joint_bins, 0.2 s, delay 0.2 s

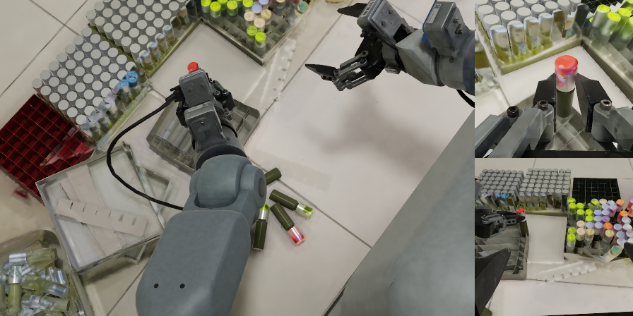R joints -115 72 28 122 12 -13 3, 293 -220 232, 80 10 -59, 14 -99 1, 101. L joints 34 -69 60 -73 -60 -7 -25, 449 -100 89, 66 -51 -56, -53 -84 14, 17. Camera 131 192 1108, 16 -21 -96, -79 -62 0

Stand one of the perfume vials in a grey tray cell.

128 128 128 128 128 128 128 255 132 125 131 135 139 116 124 0
